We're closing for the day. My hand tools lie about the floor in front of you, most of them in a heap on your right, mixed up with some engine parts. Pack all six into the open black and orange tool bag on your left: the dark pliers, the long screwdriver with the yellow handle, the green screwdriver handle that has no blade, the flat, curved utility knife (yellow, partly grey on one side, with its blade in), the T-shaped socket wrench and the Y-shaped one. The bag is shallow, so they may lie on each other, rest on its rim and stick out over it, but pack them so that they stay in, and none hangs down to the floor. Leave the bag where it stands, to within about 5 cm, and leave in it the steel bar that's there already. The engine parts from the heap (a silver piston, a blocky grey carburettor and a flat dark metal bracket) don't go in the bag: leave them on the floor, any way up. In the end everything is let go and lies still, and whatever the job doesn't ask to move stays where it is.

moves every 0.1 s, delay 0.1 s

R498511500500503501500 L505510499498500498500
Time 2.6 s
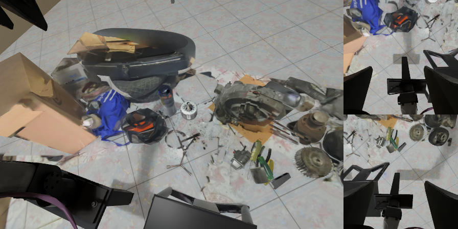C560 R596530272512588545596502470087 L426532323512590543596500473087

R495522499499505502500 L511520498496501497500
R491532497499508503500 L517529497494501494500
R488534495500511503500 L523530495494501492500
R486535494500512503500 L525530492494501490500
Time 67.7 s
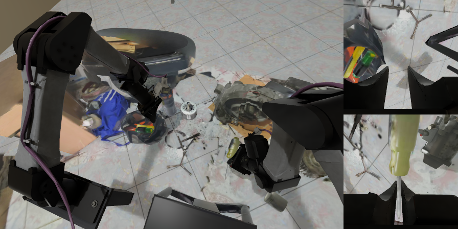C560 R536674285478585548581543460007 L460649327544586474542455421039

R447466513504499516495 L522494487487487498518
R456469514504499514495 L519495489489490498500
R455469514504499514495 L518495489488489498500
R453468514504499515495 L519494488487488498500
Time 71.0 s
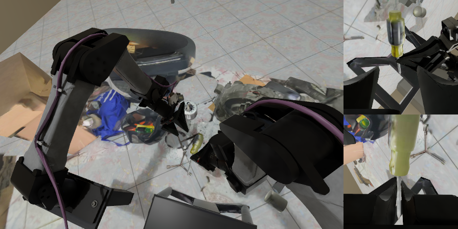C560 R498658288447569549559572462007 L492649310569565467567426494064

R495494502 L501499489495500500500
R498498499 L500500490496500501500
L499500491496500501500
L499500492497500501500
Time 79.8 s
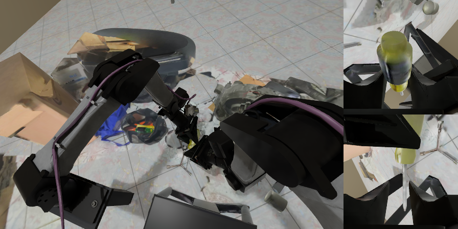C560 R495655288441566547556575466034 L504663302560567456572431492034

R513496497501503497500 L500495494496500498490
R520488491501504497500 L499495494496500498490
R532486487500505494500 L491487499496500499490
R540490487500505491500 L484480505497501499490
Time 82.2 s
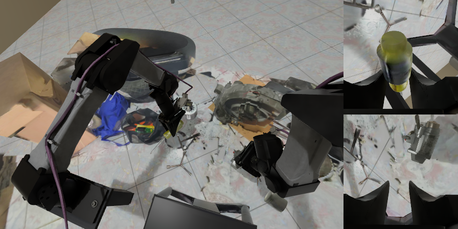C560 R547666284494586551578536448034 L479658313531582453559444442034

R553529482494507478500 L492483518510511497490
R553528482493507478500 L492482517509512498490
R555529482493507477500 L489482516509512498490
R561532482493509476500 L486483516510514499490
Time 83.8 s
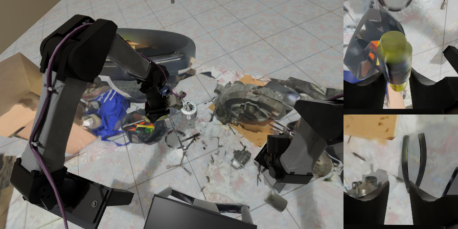C560 R578689290528583547579508439034 L457654331505598483506482402034

R516515474492504493500 L469485517514525504490
R516515474492504493500 L470485517514525504490
R516514474493504493500 L470484517513525504490
R516514474493504493500 L470485516513525505490
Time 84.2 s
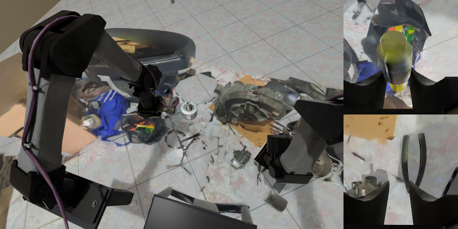C560 R578689290528584547579508439034 L449653337500600498483498401034

R516514474493504493500 L471488515513524505490
R516514473493504493500 L474490512511523505490
R516514474493504493500 L479492507508519504490
R516514474493504493500 L486496503505513503490
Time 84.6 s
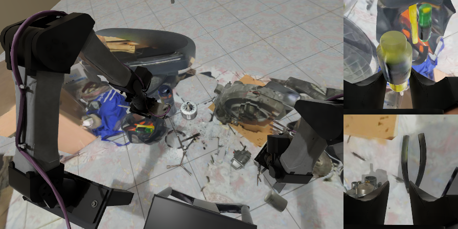C560 R578689290528584547579508439034 L441653342499599513462511408034

R516514474493504493500 L492498501503509502490
R516514474493504493500 L495500500501506501490
R516514474493504493500 L494504496500504501490
R514512477494504494500 L493507494
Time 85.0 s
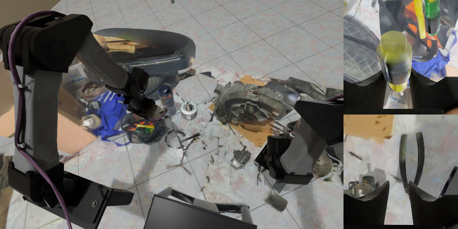C560 R579690288530584545578506438034 L440653345499598518453516413034

R510507486496503495500 L493511491
R506502495498502496500 L492514488497501502490
R504500498499501497500 L492513488497501502490
R503501498 L492509489497501502490
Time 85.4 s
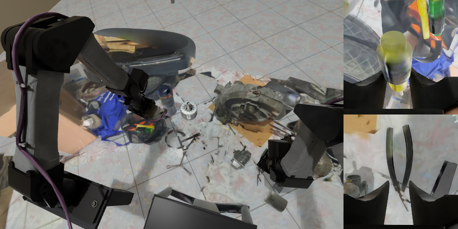C560 R581692284534584542577501436034 L439654346499598520452517414034

R502501498 L493506490
R502501498 L493506490
R502501498 L493506490
R502501498 L494506489
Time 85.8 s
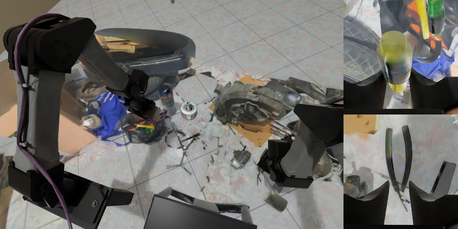C560 R582692284534584542577500436034 L439655346499598520451517415034

R502501498 L494505490
R501501498 L494505490
R501501498 L494505490
R500501498 L494505490
R499501498 L494505490
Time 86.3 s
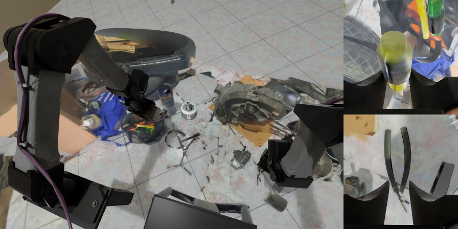C560 R582692284535584541577499436034 L439655346499598520451517415034

R499501498 L494505490
R499501498 L495505490
R499501498 L497504493
R499501498 L498502495
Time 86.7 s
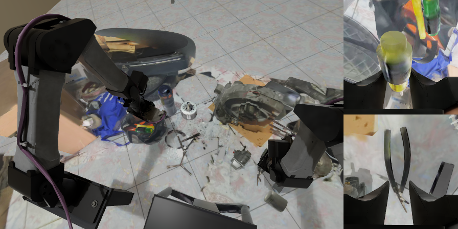C560 R582692284535584541577499436034 L438655345498598518451515414034

R499501498 L498502496
L499501496
L499501496
L499501496
L499502496
L499502496
L499501497
L499501497
L499501497
L499501497
L499501497
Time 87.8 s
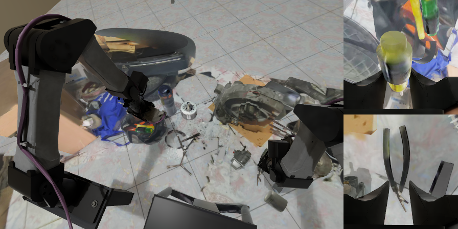C560 R582692284535584541577499436034 L438656344498598518451515414034

L499501498
hold
hold
hold
R500500500500500500535 L500509500501498499490
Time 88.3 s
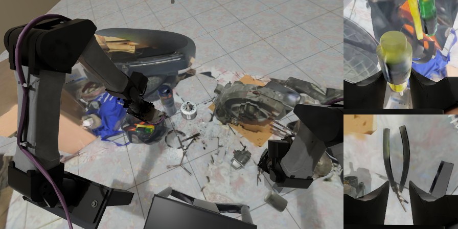C560 R582692284535584541577499436034 L438656343498598517451514414034

R500500500500500500535 L500517500502497500490
R500500500500500500519 L499527497501496500490
L499531498502495500490
R500503503 L501529502503494500490
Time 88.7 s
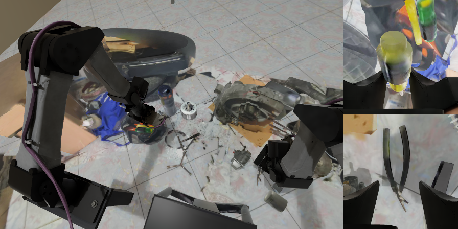C560 R582692284535584541577499436068 L437663342498598519452515414034

R500506505 L503526507504494500490
R501508508 L504520510504495500490
R501509510 L505515511504496499490
R502510509 L505507510504497499490
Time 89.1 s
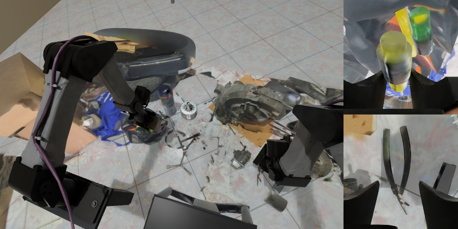C560 R582694285535584540577498436068 L435673340496598519455516412034

R503510509 L506501510503497499490
R504510507 L506498510503498499515
R505510507 L506497511503498499515
R505509507 L506497509502499499513
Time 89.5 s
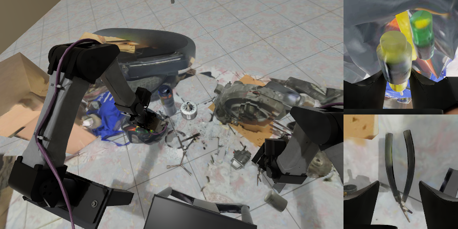C560 R583698287536584541577499436068 L435674341496598520457516411041

R506508506 L506498509
R504507506 L506498509
R504506505 L506498509
R503505504 L506486504
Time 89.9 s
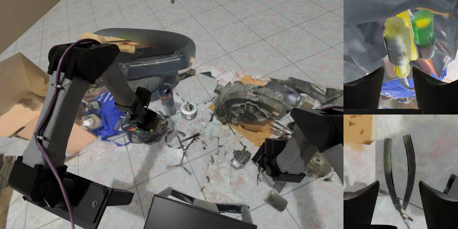C560 R584701288536584540576498436068 L435674341496598521457517411048

R503505504 L507473501
R502504504 L506459498
R501502503 L509447502504499499500
R501501503 L510455507505499498500
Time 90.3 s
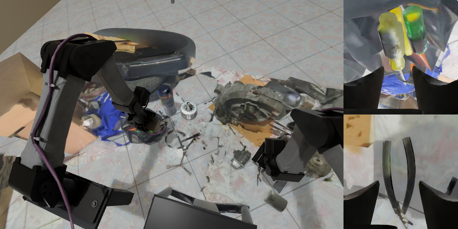C560 R585702289536584540576498435068 L435669338495598519457515411048

R500501503501500501460 L511457504502496498500
R500501503501500501460 L510456497498493498500
R501501502500500501460 L512457497499493498500
R500500502500499502460 L519464501498487495500
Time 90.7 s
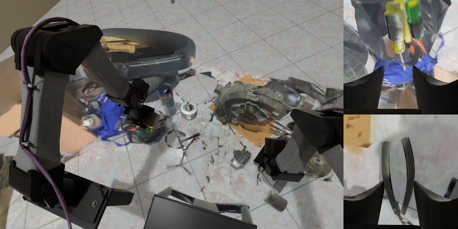C560 R585702289537584540576498436050 L436657337494598516460513409048

R500500503501499502460 L522474496494482494500
R500500502501500502460 L525482495492478493500
R500500502 L532483500494476491500
R500489502 L534485501494474490500
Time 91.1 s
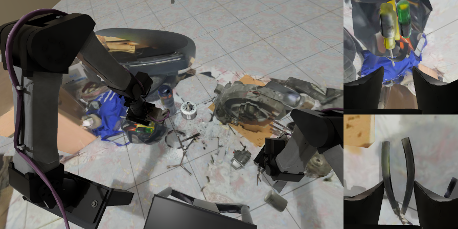C560 R585702289537584540576498436050 L439652333492600504474502403048

R500478502 L534488497493474490500
R500463505 L533491493491474490500
R500449515503499502490 L532495489489474491500
R501454529507499501490 L526499491492481493500
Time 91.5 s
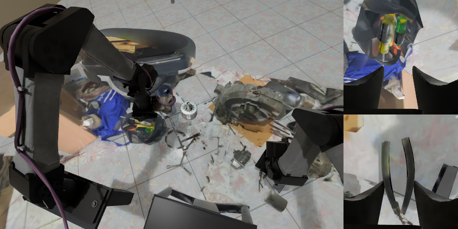C560 R584699282536587535576494436050 L446648332498600495499495400048

R493454535510499504490 L525500489491481493500
R483456527508498506490 L525499486489481493500
R481463518506498507490 L523498490491484494500
R471468522507498510490 L524498491492484494500
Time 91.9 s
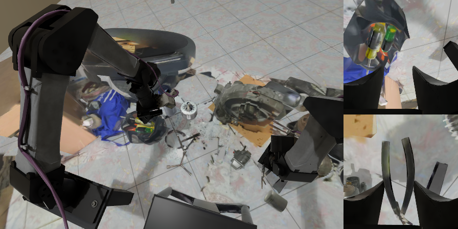C560 R583688285534586537577497436050 L451648328504599486517485403048

R460471524508497513490 L523498490491485494500
R452471522508496515490 L524498489490484494500
R449470522509497516490 L525498489490483494500
R448470522509497517490 L525497489490483494500
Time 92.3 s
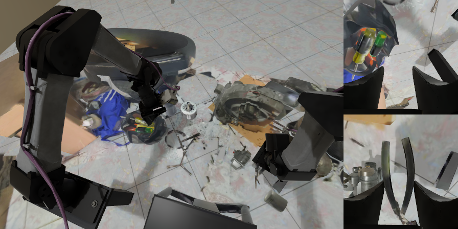C560 R573683285525589539579505439050 L455648326510597479531477408048

R448471520508498518490 L525497488490483494500
R461475520508499514490 L521497491492487495500
R460475519507499514490 L520497491492488495500
R457473518507499515490 L521496490491487495500
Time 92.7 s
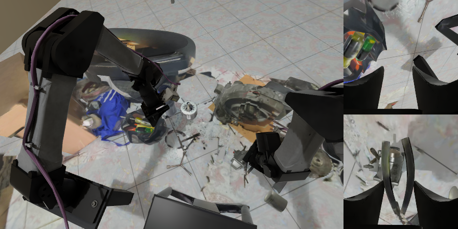C560 R561679286513590542579516441050 L459648323517595474543469415048

R448470518508497517490 L523496489490485494500
R457472519507498515490 L520496491492488495500
R456472519507498515490 L520496491492488495500
R453471519507498516490 L520495491491487495500
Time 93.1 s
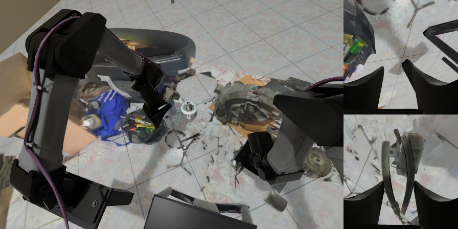C560 R550676286503590544578525443050 L463648321523592470552462423048

R446469517507497517490 L522495490490485495500
R453471517507498516490 L519496492491488495500
R453470518507498516490 L520496492491487495500
R451469518507498517490 L521495492491487495500
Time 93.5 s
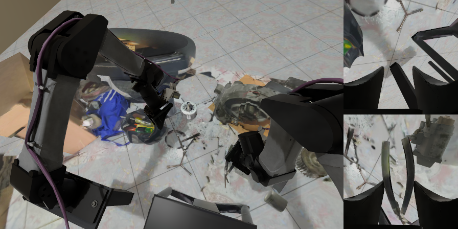C560 R539673287493589545577534445050 L466647318530589466559455433048

R444466517507497518490 L522495492490485494500
R453469516506497516490 L518495493492488495500
R453468516506498517490 L519496492491487495500
R450467516506498518490 L519496490490486495500
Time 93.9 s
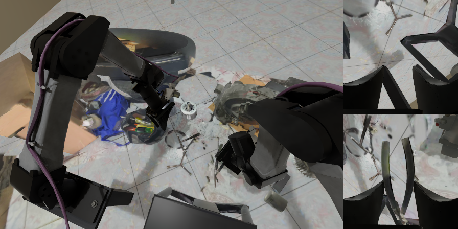C560 R528670287483587547574542448050 L470646316536586464565449444048

R443465515506497519490 L519496487489484495500
R452467516506497517490 L514497486490488496500
R451465519507497518490 L514496483488487496500
R447463522507497519490 L516496484488486495500
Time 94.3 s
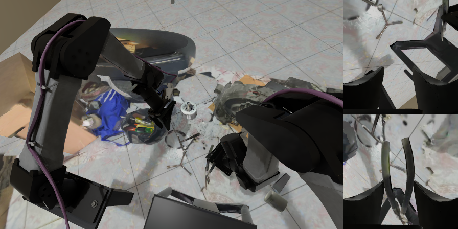C560 R518667286474584547570550449050 L474646315544583465570444456048

R441461522508496520490 L517496483487485495500
R439461519507495520490 L520495480484482495500
R443462517506496520490 L524495478482479494500
R457466515505497516490 L528498474480478494500
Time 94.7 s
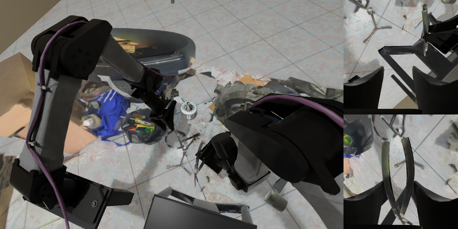C560 R507664288463579549565560453050 L479646313553578467573438471048

R468470515505498512490 L528498472479479494500
R477474513504498509490 L524498474481483496500
R479475514504498509490 L519499477484488498500
R479475514505497508490 L516501482488493499500
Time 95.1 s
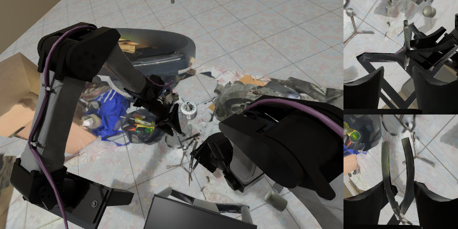C560 R502662288460577549562563453050 L486648309564571470573432492048

R479475514505497508490 L513502484491496499500
R480475513505497508490 L511503485492497499500
R480475513505497508490 L509502487493498499500
R480475513505497508490 L509503487494499499500
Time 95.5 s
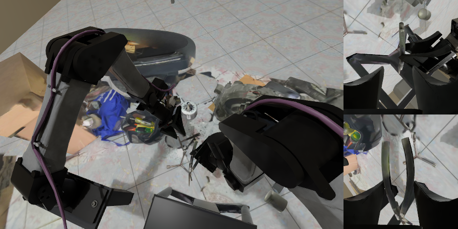C560 R502662288459577550561563453050 L490649307565570470573432499048

R480475513505497508490 L509503488495499498500
R480475513505497508490 L510502489496500498500
R482477512504497507490 L507500489495500498500
R485481511504498506490 L505499490496500499500
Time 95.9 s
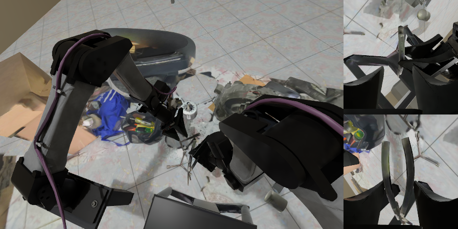C560 R500660290457575550560566454050 L491651305565569469573431501048

R491489506502499503490 L504498493497500498500
R496496501 L503497493497500498500
R498497500 L503498492497501499500
R498497500 L503498492496501499500
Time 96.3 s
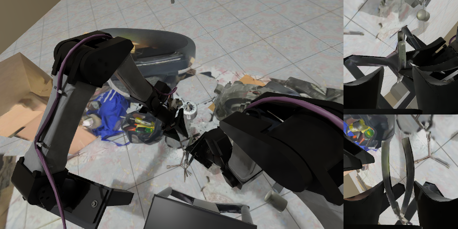C560 R498657292454572551558569457050 L492651305566569470573431502048

R498497501 L503497492497501499500
R498497500 L503498492497501499500
R498497501 L503498492497501499500
R498497501 L502497492497501499500
R498497501 L502497492497501499500
R498497501 L502498492497501499500
R498497501 L502498492497501499500
R498497501 L502497492497501499500
R498497501 L502497492497501499500
L502497492497501499500
L503497492497501499500
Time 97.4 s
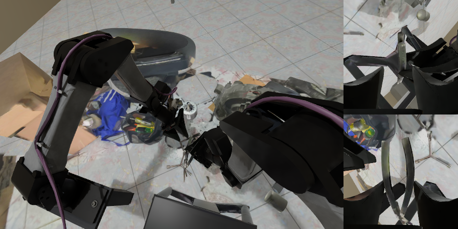C560 R497656292453572552558569457050 L492651305566569470573431502048

L502498492497501499500
L502497493497501499500
L501498493497500499500
L501498494497500499500
L508504490498499497500
L515510487500497496500
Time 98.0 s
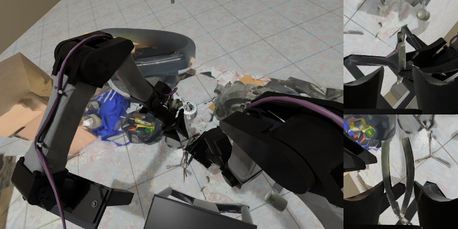C560 R497656292453572551558569457050 L493652305566569470572431501048

L518514482498497497500
L515515478494497500500
L509510484494497501500
L508508489495497501500
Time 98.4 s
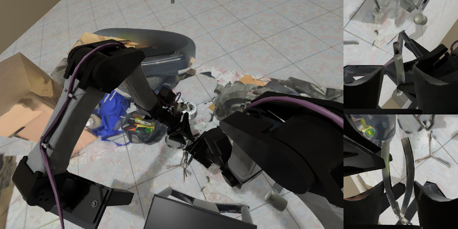C560 R497656292453572551558569457050 L498656302570567473569428500048

L509507493497498500500
L509509492
L509507494
L510505498
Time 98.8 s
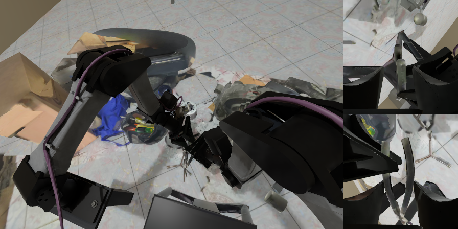C560 R497656292453572551558569457050 L500659299570566472570428503048

L511504501
L512505502
L512506501
L510505501
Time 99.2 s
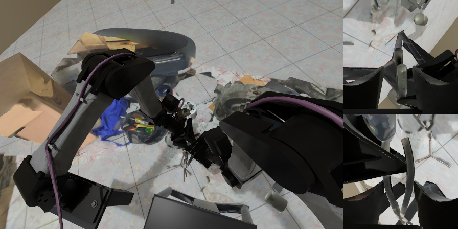C560 R497656292453572551558569457050 L502661298570566472570428504048

L508502502
L506500503
L506500504501500499460
L506500504501500499460
